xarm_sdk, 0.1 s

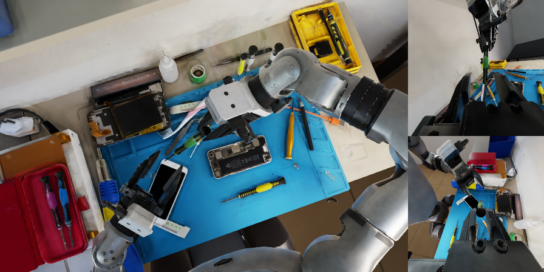R 246 -47 205, -15 78 -60, 99 15 -4, 15. L 222 28 168, 58 -81 12, -74 -58 -33, 39. Camera 131 -5 867, 16 -6 -99, -32 -95 0
right.set_servo_cartesian([245.9, -46.9, 204.7, -175.9, -52.7, 95.5])
right.set_gripper_position(157)
left.set_servo_cartesian([222.5, 28.3, 167.7, -69.6, -69.1, -163.6])
left.set_gripper_position(411)

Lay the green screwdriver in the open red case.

right.set_servo_cartesian([246.4, -42.0, 208.5, -176.9, -54.0, 96.2])
right.set_gripper_position(0)
left.set_servo_cartesian([221.0, 19.8, 169.5, -66.7, -69.0, -167.8])
left.set_gripper_position(420)
